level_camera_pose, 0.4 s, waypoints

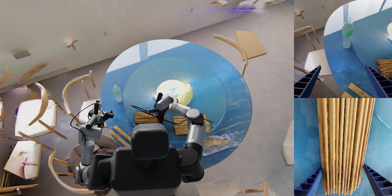R 77 1332 581, -20 98 -1, -7 0 100, 89. L -325 1118 553, 7 56 83, 100 0 -8, 103. Camera 1348, -1 86 50, 100 1 0
R519833395480598499493500600089 L419780388507556583600500492103

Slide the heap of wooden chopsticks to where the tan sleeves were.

R520833394481598499491500600085 L419779388507556583600500492103
